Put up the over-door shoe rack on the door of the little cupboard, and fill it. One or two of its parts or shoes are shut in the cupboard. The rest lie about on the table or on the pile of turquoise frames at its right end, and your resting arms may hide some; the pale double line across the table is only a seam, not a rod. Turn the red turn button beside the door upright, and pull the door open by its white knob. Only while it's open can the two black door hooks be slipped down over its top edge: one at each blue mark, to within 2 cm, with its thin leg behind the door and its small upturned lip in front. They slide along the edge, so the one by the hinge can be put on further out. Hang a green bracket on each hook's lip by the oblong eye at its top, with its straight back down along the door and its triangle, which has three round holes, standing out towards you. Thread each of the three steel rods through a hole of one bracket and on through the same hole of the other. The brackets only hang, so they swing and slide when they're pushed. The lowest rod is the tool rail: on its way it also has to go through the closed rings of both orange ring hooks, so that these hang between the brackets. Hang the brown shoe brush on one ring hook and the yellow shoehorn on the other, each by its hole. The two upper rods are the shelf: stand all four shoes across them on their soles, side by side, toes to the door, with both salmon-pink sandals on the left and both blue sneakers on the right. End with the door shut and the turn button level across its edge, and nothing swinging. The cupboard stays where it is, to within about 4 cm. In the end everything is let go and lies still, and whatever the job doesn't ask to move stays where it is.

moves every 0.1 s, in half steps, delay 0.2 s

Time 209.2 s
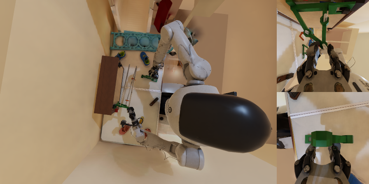C587 R533785296477572435405498531040e551663348 L478736227464501593494400499025e575721140

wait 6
R508476525
R515450548
R511434543515502495500
R502430527529502493500
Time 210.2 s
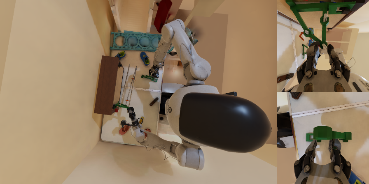C587 R534782300478572434405499531041e552659349 L478736227464501593494400499025e575721140

R494428506533500492500
R494436502535500491500
R495446491535500491500e484414461
R495456485537500490500
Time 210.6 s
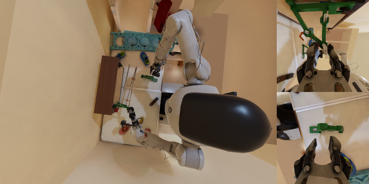C587 R535770305482585451405498532041e553640347 L478736227464501593494400499025e575721140

R493462473534498489500
R492466467534498489500
R492474467535498491500
R493480464532496490500
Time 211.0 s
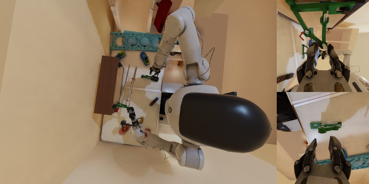C587 R534762302489597477406498533041e548627338 L478736227464501593494400499025e575721140

R497490463534496487500
R495496464534498489500
R496504461534498487500
R493512464534496487500
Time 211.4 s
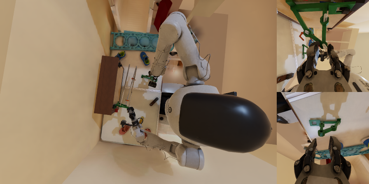C587 R532759297497600504406496533041e538625328 L478736227464501593494400499025e575721140

R492520467534496489500
R494524468534498487500
R496528474534498487500e445568419
R493532479534498489500e454574420
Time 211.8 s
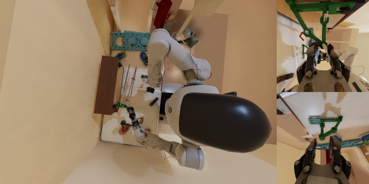C587 R531761291506595530405496532041e523633312 L478736227464501593494400499025e575721140

R500538485532500488500
R499538492529500491500
R501530496523500493500
R504524499517500495500
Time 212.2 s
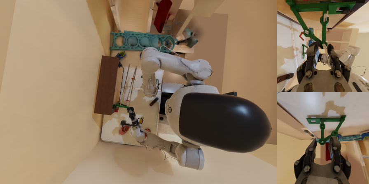C587 R530768288513584552405496531041e514646297 L478736227464501593494400499025e575721140

R503520501513500496500
R503516503513500494500
R503514503511500494500
R501516504511500496500
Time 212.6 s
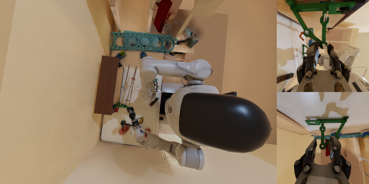C587 R530772288516577562405496530041e512655288 L478736227464501593494400499025e575721140

R504516505511500496500
R503512503508500498500
R503506503
hold
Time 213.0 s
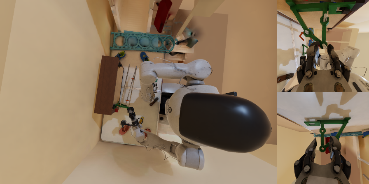C587 R530775289518572567405496530041e512660284 L478736227464501593494400499025e575721140

hold
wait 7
R501520504
R503540510501502497500
R507542517
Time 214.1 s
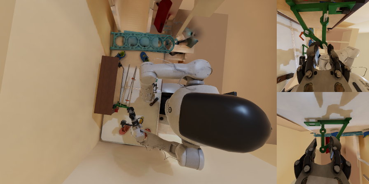C587 R530776289518571568405496530041e512661283 L478736227464501593494400499025e575721140

R507534521
R508530525
R508528525
R505518515
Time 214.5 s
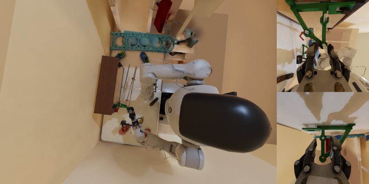C587 R531784292520570568405497531041e513667283 L478736227464501593494400499025e575721140

R502506506500500500466
R500502500498500501466
R500502500498500501478
R500502500500500500481
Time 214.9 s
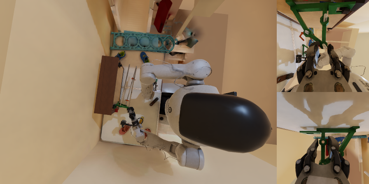C587 R532786295520570568405497531028e513670284 L478736227464501593494400499025e575721140

R498502501500500500481
R500502500498500501481
R500476500
R499452498
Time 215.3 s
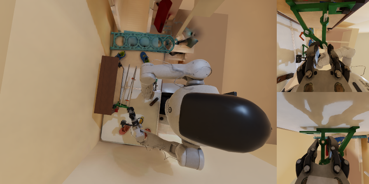C587 R532786295520570568405497531027e513669285 L478736227464501593494400499025e575721140

R495462497
R496486499
hold
hold
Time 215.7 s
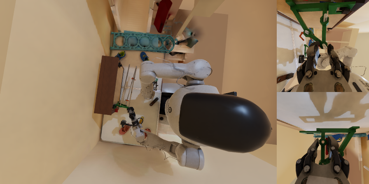C587 R532781295520571568405497531027e513664286 L478736227464501593494400499025e575721140

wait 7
R500500500489508506490
R502500499476518512490
R503498501471522513490
R503498501468522512490
R503498501470520512490
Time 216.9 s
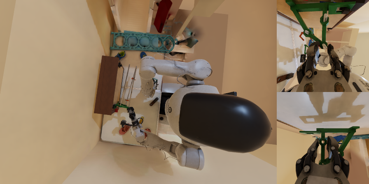C587 R533781295521579558408496539027e513660294 L478736227464501593494400499025e575721140

R503498503471522513490
R504498505470522512490e539480597
R504498505470522512490e545484597
R504500501470522512490
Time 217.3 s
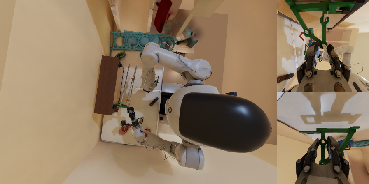C587 R533780295520592535415498553027e518654311 L478736227464501593494400499025e575721140

R505500503470522512490
R504498505470522512490
R506498505470522512490
R505498503471522513490
